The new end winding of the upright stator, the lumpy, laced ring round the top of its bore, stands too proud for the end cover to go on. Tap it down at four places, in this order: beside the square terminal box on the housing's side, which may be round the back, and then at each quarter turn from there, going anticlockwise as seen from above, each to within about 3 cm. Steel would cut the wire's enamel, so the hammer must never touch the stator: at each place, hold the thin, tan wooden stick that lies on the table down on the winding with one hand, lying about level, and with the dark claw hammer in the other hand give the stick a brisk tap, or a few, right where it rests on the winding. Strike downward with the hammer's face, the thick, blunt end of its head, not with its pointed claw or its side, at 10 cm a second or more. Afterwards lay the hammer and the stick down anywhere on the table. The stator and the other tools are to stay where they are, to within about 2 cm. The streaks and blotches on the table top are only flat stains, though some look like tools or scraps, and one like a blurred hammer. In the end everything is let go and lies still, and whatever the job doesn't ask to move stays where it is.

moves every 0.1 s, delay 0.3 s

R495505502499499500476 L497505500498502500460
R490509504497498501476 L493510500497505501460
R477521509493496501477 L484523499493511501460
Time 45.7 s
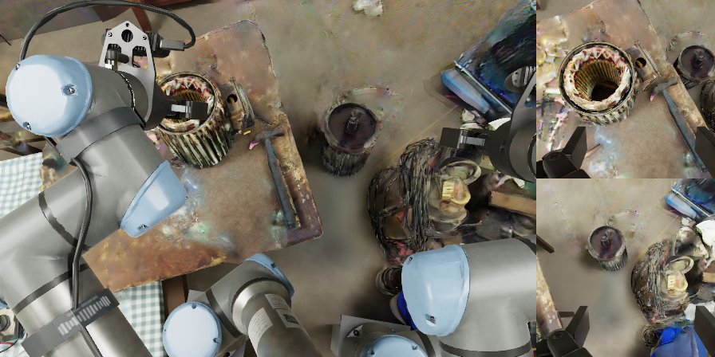C570 R574645314507588547598502483087 L449645334508588546599500484088

R468529512491495502493 L478531499491514502472
R455540517488493503500 L470546499487520502487
R449547519486492503500 L466552499486523503500
R444551522484490503500 L462556496487525501500
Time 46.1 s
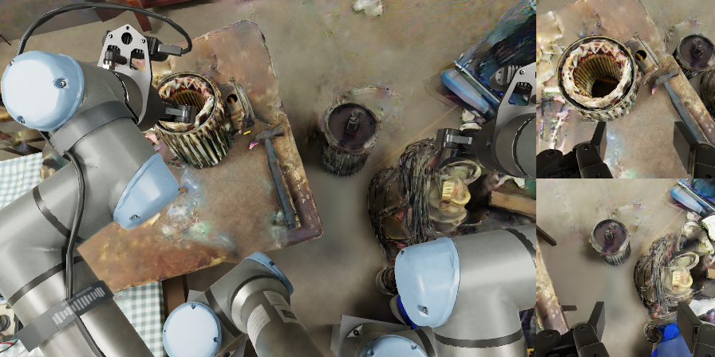C570 R569649316504590543599502486063 L446649333510591541597500476052

R443552522484490503500 L461556494489523500500
R443551522486491503500 L461555490496521497500
R443550522488491503500 L461554488501519495500
R443549522492491501500 L461552484507517492500
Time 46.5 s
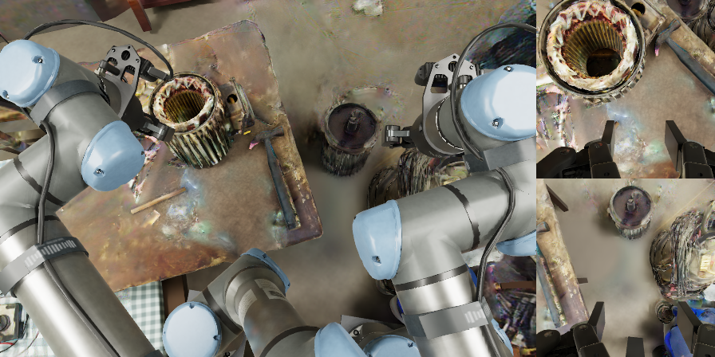C570 R548668324497597524600504497063 L432670332518596520585495447044

R443549522495491500500 L461551482510516490500
R442549522500491499500 L461550480512515489500
R443549523502492499500 L461550480512514488500
R443549523504492498500 L461550480512514488500
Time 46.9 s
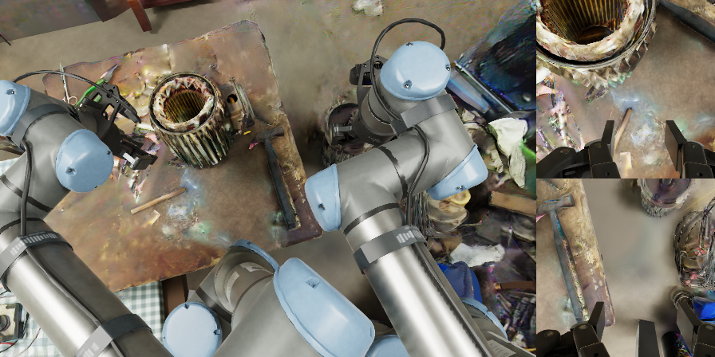C570 R528686332493599512599506508063 L418689327530593519570492429044

R442549523504492497500 L461551480512514488500
R443549522505492497500 L464550481511514489500
R445549521504492498500 L469550483510513490500
R454549518504493499500 L476548488508510492500
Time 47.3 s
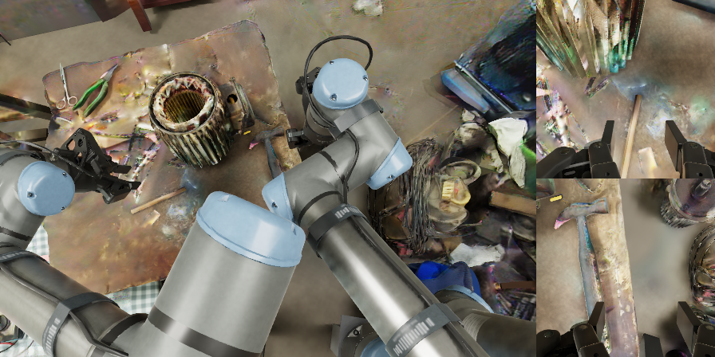C570 R507704340493599515598504518063 L404707320547584526555495416044

R461550515503494499500 L483547491506507494500
R475545510502497499500 L493541496503503497500
R485540506 L499536499
R495528502 L502524501
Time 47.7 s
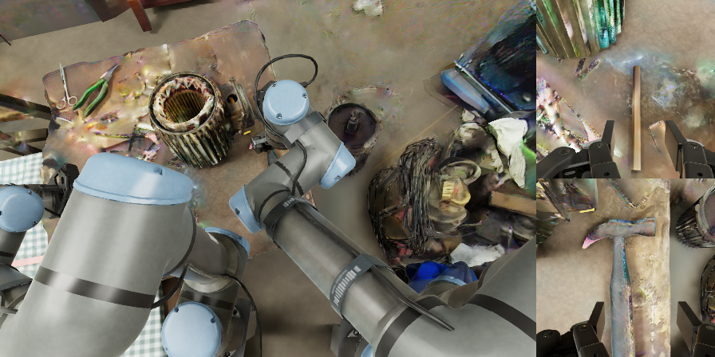C570 R489721347494598519596501527063 L394725315560575527543499410044

R498520501 L502517501
R500509500 L502507500
R500504501 L501504500
hold
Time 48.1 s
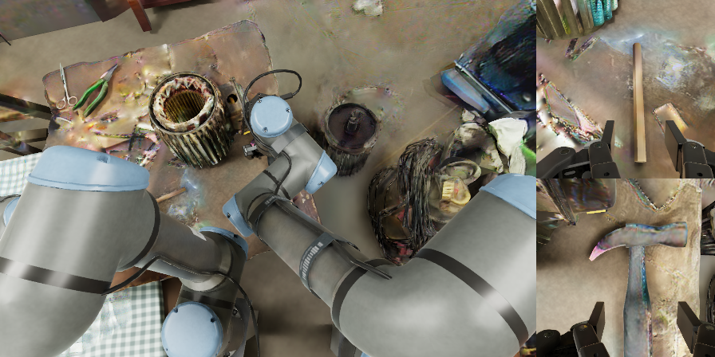C570 R485732348494598519596500528063 L394735315561575528542500409044

hold
R500504500501499500500 L501503501
R500508500501498500500 L503507501
R500514500 L505512501
R499517500 L506515501
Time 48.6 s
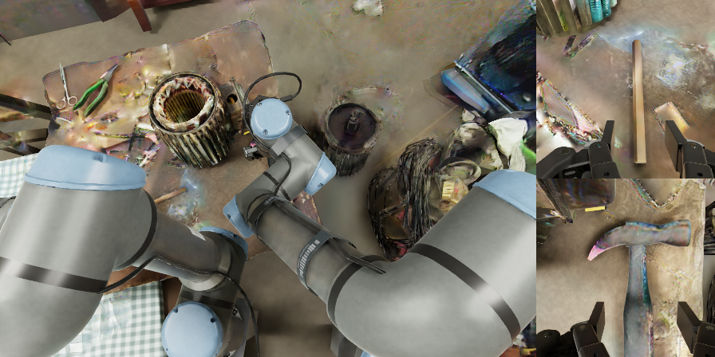C570 R485733348494598520596500528063 L394736315561575528542500409044

R500518500 L505516501
R500517500 L505515502
R500513500 L504511502
R500511500 L503508502
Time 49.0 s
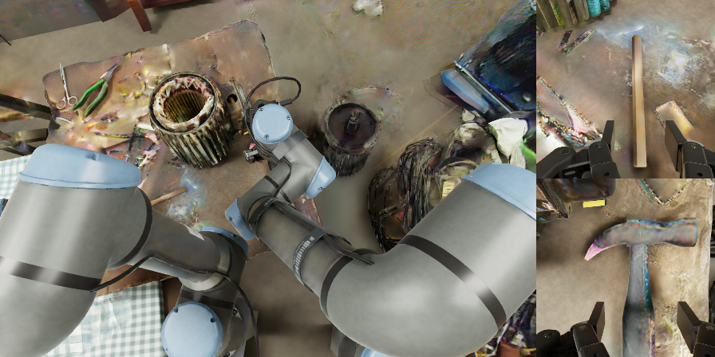C570 R485738348494598520596500530063 L396740315561575528542500409044

R500506500500499500460 L501504501500501500460
R500504500500499500460 L501502500500501500460
R500501500500500500460 L501500500500501500460
R500501500499500500460 L500500500500500500472
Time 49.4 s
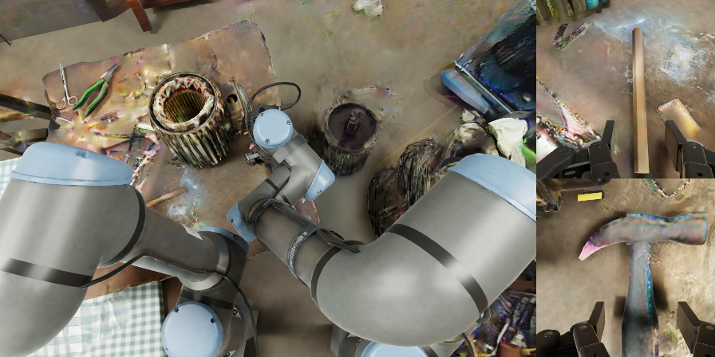C570 R485743348494598520595500530063 L397744315561575528542500409044

R500500500499500500467 L500500500500500500487
R500500500500500500467 L500500500500500500489
R503495499500500500467 L500495500500500500489
R505490498 L500490500500500500489
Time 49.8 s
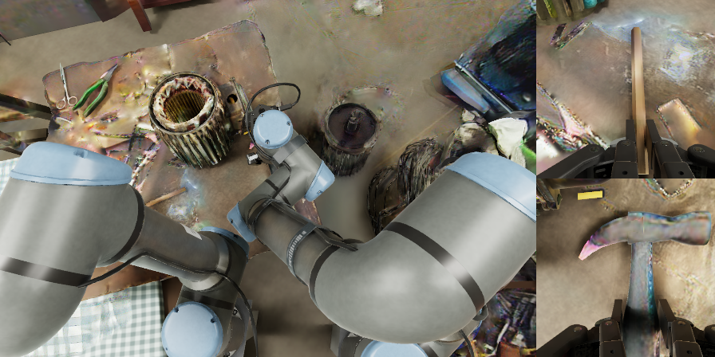C570 R485743348494598520595500530033 L397744315561574527541500409011

R516480495 L499480500
R523473493 L499474500
R524472493 L499473500
R516476495 L499478500
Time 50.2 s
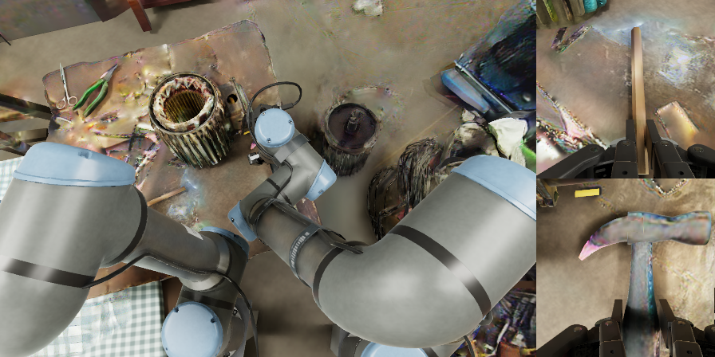C570 R487740347494598519595500530033 L397741315561574527541500409011

R507486498 L499488500
R503493499 L499494500
hold
hold
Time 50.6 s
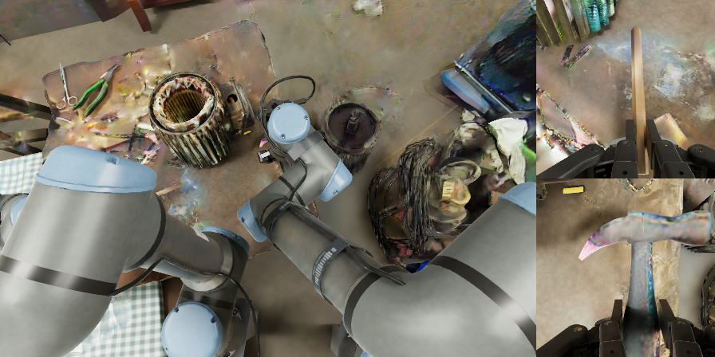C570 R494732345494598520595500530033 L397733315561574527541500409011

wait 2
R499493499500501503490 L501494503500502500490
R498488497500501506490 L502489505500504499490
R496473494500502513490 L506476512500509498490
R494463491499503518490 L508467517500513498490
R489447490498504526490 L512453524499518498490
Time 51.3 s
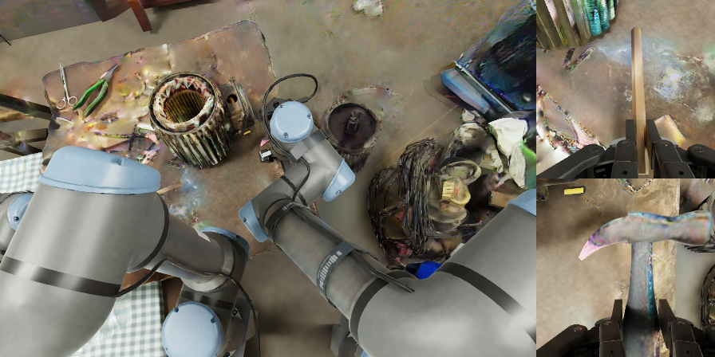C570 R494730345491598519595503530033 L398731316562574526539500408011

R484441491496505530490 L513445527499521498490
R476438496494505533490 L515439530498523497490
R469439501492504533490 L515439531499524496490
R460442509489503533490 L516442534499521497490
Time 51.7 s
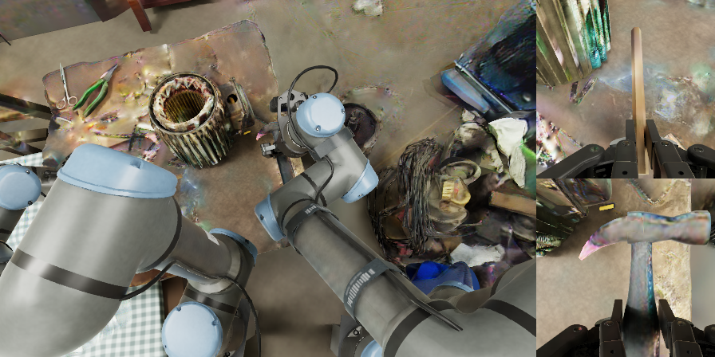C570 R490713341464592518592531525033 L401716323568573512520498402011

R455446514488503533490 L516445536499518499490
R451449518486503532490 L519453542499510503490
R451449518486503532490 L521460547500504506490
R451449518486502531490 L524471554502495509490
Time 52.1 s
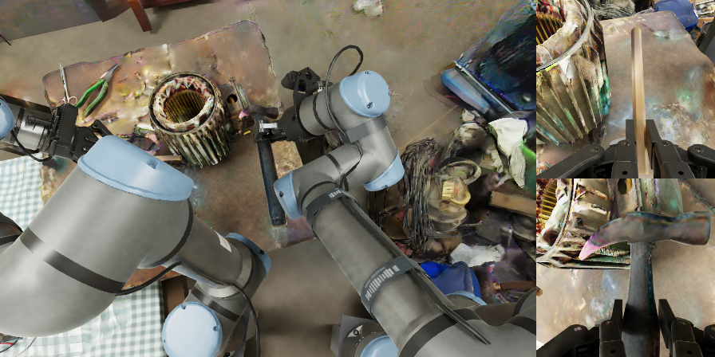C570 R477692343431571510572568515033 L406694335571570493493497400011

R452450517486502531490 L524476558503490511490
R458462515488502527490 L522487553503488511490
R464472513490501523490 L519493546503488510490
R476488509493501516490 L513503531502492507490
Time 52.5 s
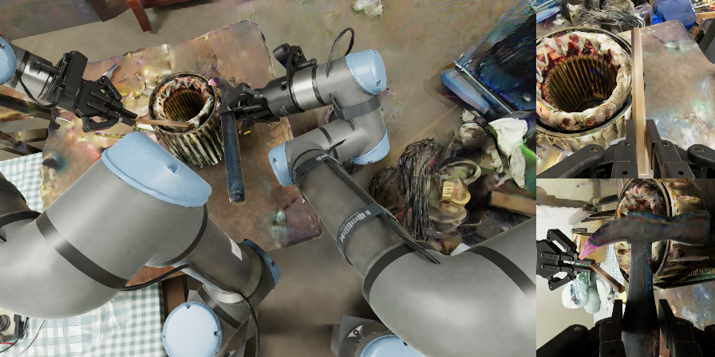C570 R460673350408540503540592499033 L414682354563577495495497400011

R482496506495500511490 L510507521501494505490
R492506502497500505490 L505509509500498502490
R496508501 L503510504
R499507500 L500506500
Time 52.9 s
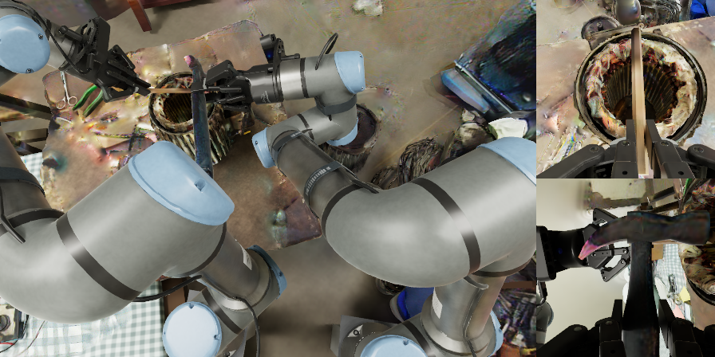C570 R450666354402519502519598490033 L419680366555583504506500400011

R500504500 L500504500
hold
hold
hold
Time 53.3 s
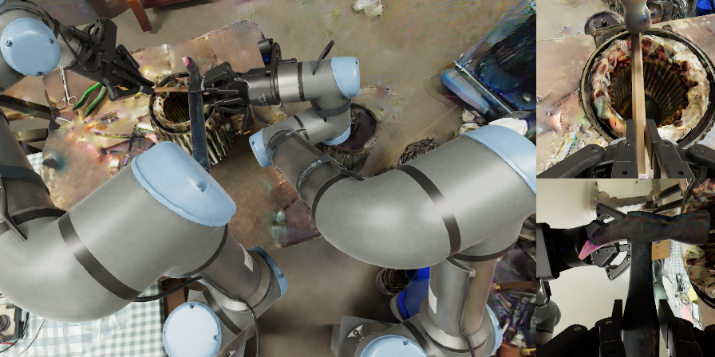C570 R449667354401516501516598488033 L420683368554584504508500400011

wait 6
R501498500 L501503500
R502496500501499499490 L502506499
R502494500 L502509500
R501492500 L501509500
R500512500 L500506501
R500532500 L500503500
R500508500
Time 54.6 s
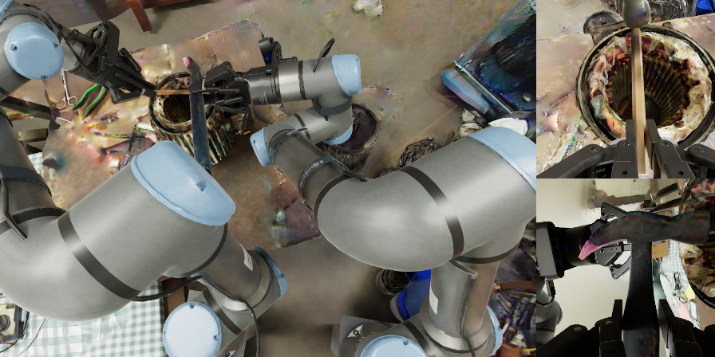C570 R449667354401517501517598489033 L420686368555584504508500400011

R500468500
R500460501
R500479500
hold
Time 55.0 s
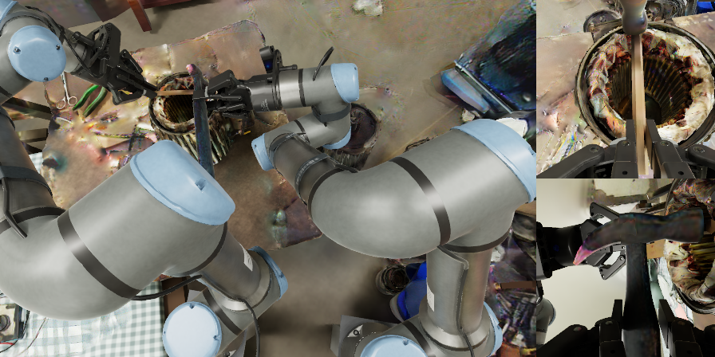C570 R449669354401517500517598489033 L420687368555584504508500400011

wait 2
R498499501 L498494501
R495499502 L496488502
R481500509498500500490 L482485510
R469501516496500499490 L469488516500500501490
R457503522495500499490 L456496522500500502490
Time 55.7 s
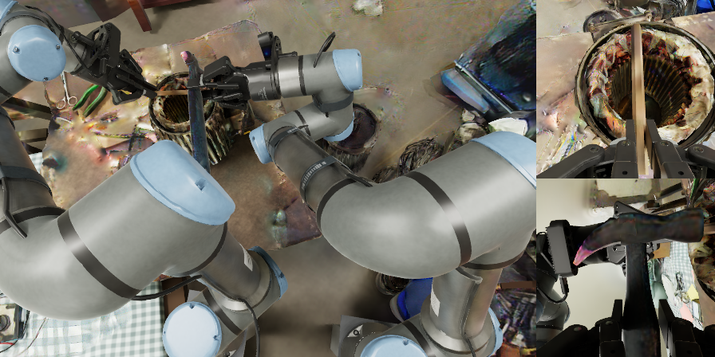C570 R449663354401517501516598489033 L420685368554584504507500400011

R455504522496500498490 L455501522500500503490
R463507518497500499490 L463507518
R475508512497500499490 L474508513500499502490
R489507506 L487510505
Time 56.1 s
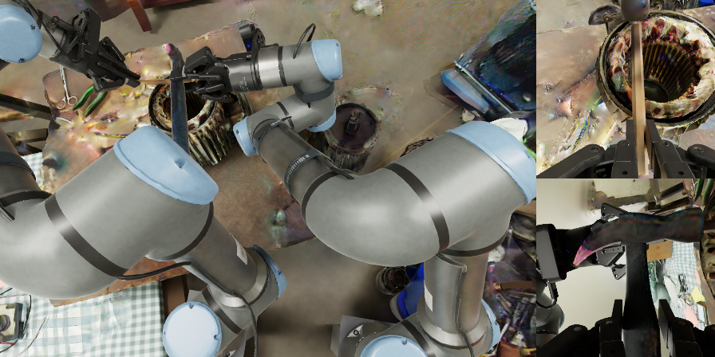C570 R436663361402518500517597485033 L407682375553585504507500400011

R495503502 L494509503
R499520500 L499507500
R499538500 L499504500
R500512500
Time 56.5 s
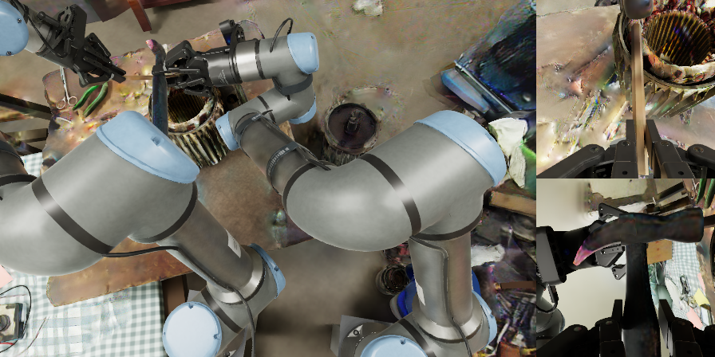C570 R429665364402518500518597482033 L401685378551586504508500400011

R500470499
R500500500 L500500500
R500500500
R500527500
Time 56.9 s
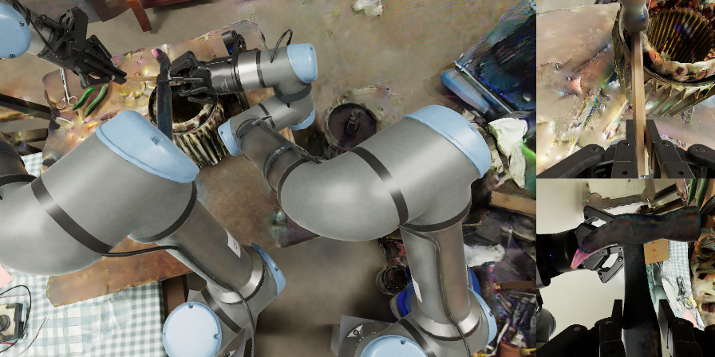C570 R429672364402519500518597482033 L401686378551586504508500400011

R500498500
hold
hold
hold
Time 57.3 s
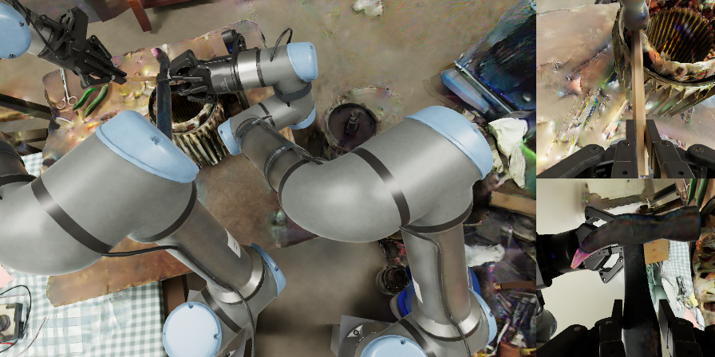C570 R429672364402519500518597482033 L401686378551586504508500400011

hold
R499490497 L499494498
R498481495 L498488495
R491474481 L490486481500500501490
R484477469499500500490 L484487469
R478487456498500499490 L478494458500500503490
R477496455 L478500456
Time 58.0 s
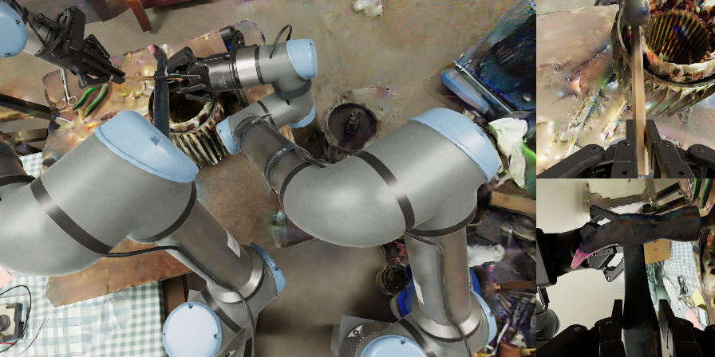C570 R429667362402519500518597482033 L400684376551586504508500400011

R482505463498499499490 L482506464
R487506474 L487508474500501502490
R495504488 L495509488
R497501494 L498508494
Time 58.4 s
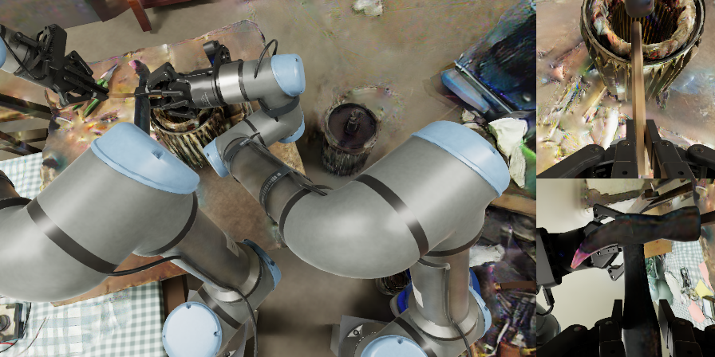C570 R421664347402520499519596480033 L392683361549587504508500400011

R500517500 L500505499
R500537500 L500503499
R500512500 L500501500
R500471499
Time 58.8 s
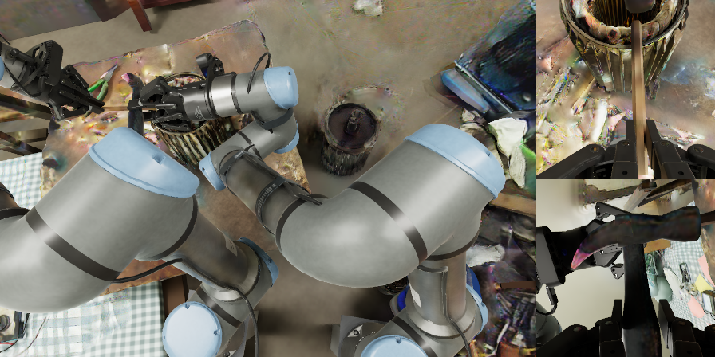C570 R419666344402519498519596480033 L390686358548588504508500400011

R500462500
R500481500
hold
hold
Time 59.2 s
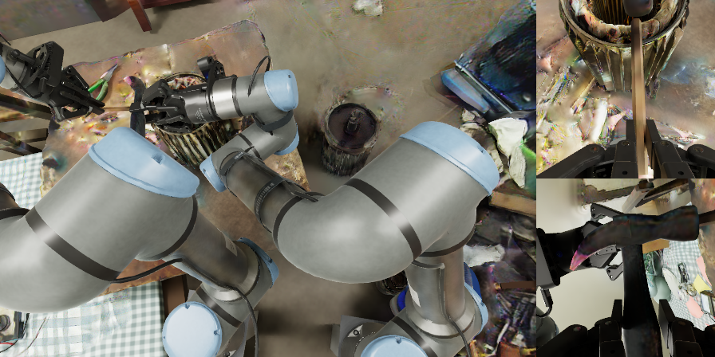C570 R419663344402520498519596480033 L390686358548588504508500400011

hold
R502501499 L503494498
R505501497 L505488497
R519501490 L519485490
R531499484499500501490 L531487485500500502490
R543500479 L544495479
R545502478499499501490 L545500478500499503490
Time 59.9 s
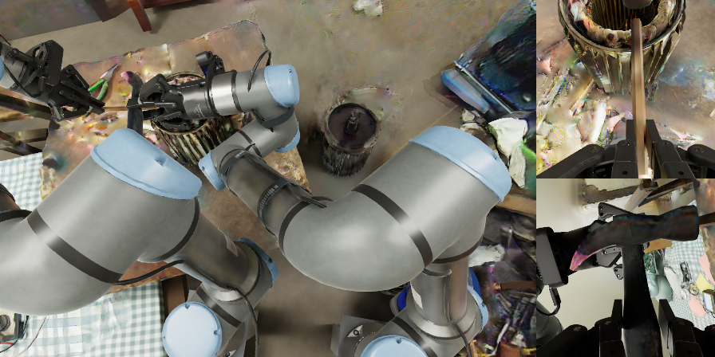C570 R421664343402520498520596479033 L392683357548588504507500400011

R536504482 L536506482
R525505487 L526508487
R511503493 L512510494
R506501497 L506509497
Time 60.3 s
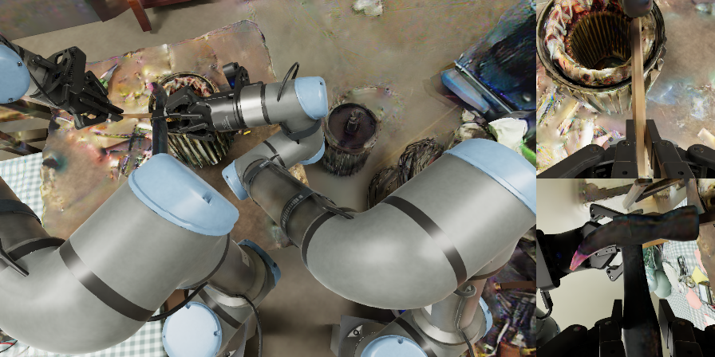C570 R436665336402519497519596478033 L408683349545589504508500400011

R501517499 L501505500
R501536500 L501503500
R501511500
R500470500
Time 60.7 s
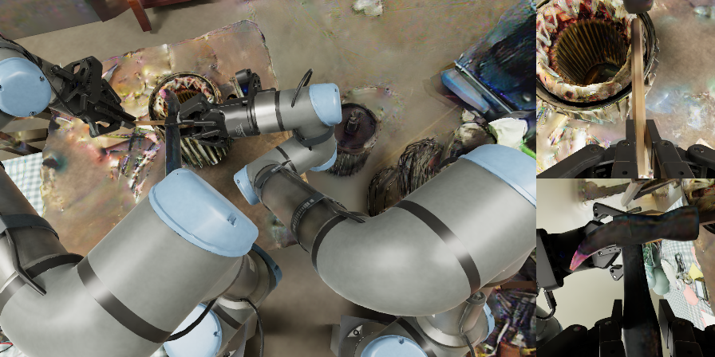C570 R439666334402519497519596478033 L410686348545589504508500400011

R500462500
R500481499
hold
hold
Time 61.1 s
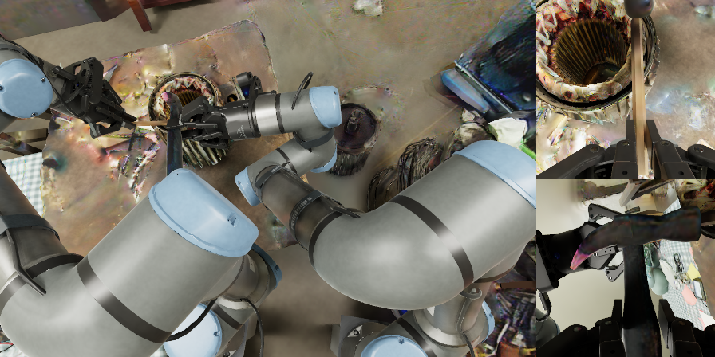C570 R439664334402519497519596478033 L411686348545589504508500400011

hold
R500495501 L500499498
R500490502 L500497496
R501484511498502499490 L500493491
R502482518497504497490 L500490488
R504488535495510493490 L498492483500501501490
R505495545494513490490 L496496481
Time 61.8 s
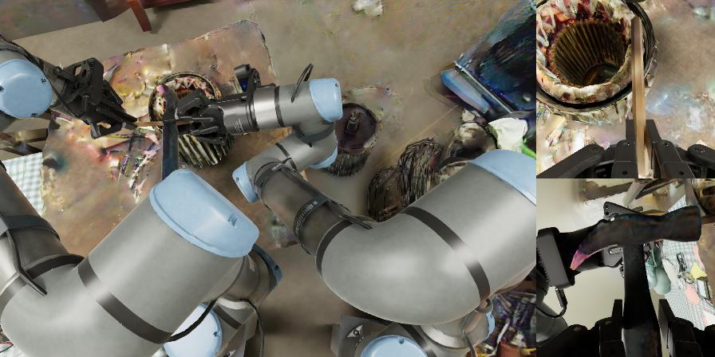C570 R439661335402519497519596478033 L411685347546589504508500400011

R508510560492518485490 L492508480500502499490
R509520566490520483490 L489517481500502498490
R510528570490522481490 L485531481500504497490
R510529571489523482490 L482538481500504497490
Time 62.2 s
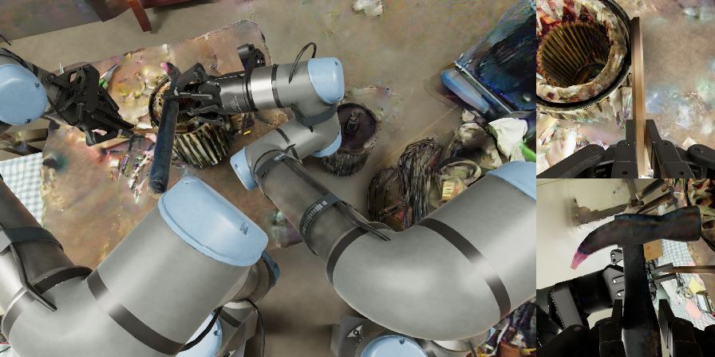C570 R440660350405531510526591467033 L410684340545589503507500400011

R510531571489523481490 L480544481500505497490
R510531571488523481490 L480544482500504497490
R510531571489522481490 L480544482500505497490
R510531571489523481490 L481544482500504497490
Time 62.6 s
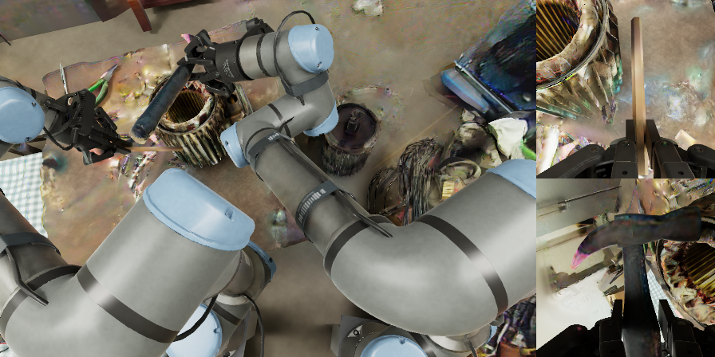C570 R444669373419551527533579449033 L405695335549587501503500400011

R509535566489521480490 L480544481500505497490
R508537562488520480490 L481544481500504497490
R506547550486515478490 L481543483500504497490
R504553540485512477490 L484542485500503497490
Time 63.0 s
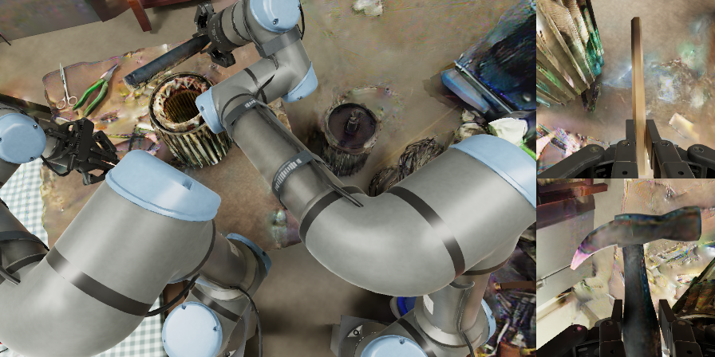C570 R448681401447575539533560427033 L398712327552585498496500400011

R500565525483505474490 L487539488500503498490
R498571518482502473490 L490537490
R496574510482500475490 L494532495
R497573509484500476490 L497529497500501499490
